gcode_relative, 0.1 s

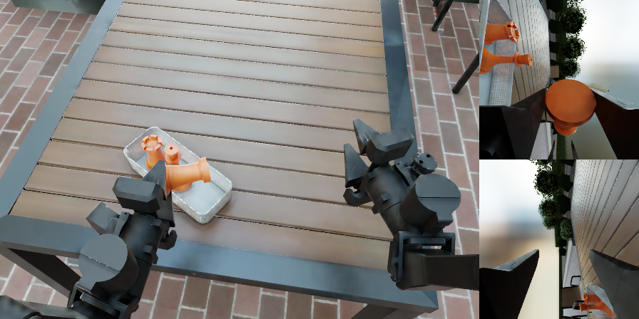R 484 -163 200, 92 39 0, 0 0 -100, 65. L 381 154 197, 99 -12 -1, 1 -1 100, 50. Camera 74 7 728, 55 4 -83, 7 -100 0

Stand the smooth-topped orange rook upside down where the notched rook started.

T1 G91 G1 X0.0 Y0.0 Z0.0 A0.0 B0.0 C0.0 S65.1
T2 G91 G1 X1.3 Y-2.5 Z-1.6 A2.4 B0.3 C-0.4 S38.5
